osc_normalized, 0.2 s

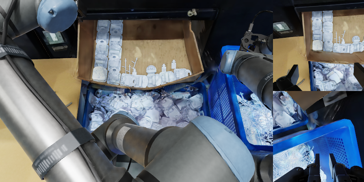R 457 -410 224, 49 0 -87, 83 -29 47, 17. L 374 281 485, 52 3 -86, 1 -100 -3, 88. Camera -146 22 856, 55 5 -83, 5 -100 -3

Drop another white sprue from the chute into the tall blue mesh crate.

[0.017, 0.332, 0.076, 0.027, 0.005, -0.051, 0.62, 0.000, 0.000, 0.000, 0.000, 0.000, 0.000, -1.00]
